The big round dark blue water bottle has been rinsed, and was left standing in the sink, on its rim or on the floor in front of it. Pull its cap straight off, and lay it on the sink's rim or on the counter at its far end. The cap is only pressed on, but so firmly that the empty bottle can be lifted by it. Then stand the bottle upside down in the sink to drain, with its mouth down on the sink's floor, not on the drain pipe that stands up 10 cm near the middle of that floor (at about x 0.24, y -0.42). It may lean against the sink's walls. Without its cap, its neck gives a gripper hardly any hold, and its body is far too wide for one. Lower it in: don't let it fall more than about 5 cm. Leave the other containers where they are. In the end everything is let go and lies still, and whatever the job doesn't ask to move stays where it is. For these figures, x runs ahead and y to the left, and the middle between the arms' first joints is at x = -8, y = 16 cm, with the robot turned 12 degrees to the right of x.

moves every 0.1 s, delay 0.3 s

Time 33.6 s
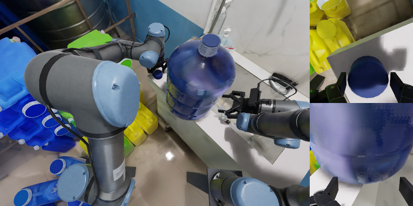C565 R575673325420549535540499592088 L496685385499600501595500531071

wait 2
L498487499500505500500
L497473497500509500500
L494457494504518496500
L492452492507523492500
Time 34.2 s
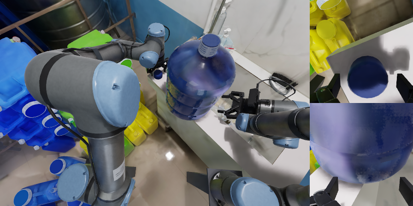C565 R574674325420549535540500592088 L496685385500600501595500530080

L489458488512527485507
L489467486514527482507
L487478484516526479506
L487481484517525479500
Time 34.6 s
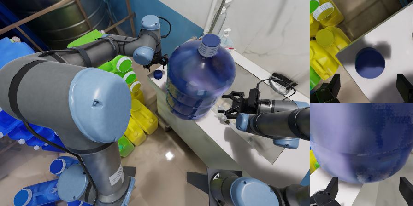C565 R574673325420549535540500592088 L494671382507600506599493508081

L488484484517524478500
L489485484517525478500
L493489484516526479500
L496492483517526479500
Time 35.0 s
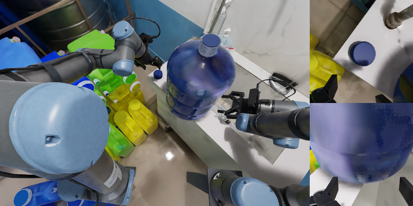C565 R574673325420549535540500592088 L489662377536592518591470472087

L501496483517525479500
L503499483517525479500
L508504483516526480500
L511508483516527480500
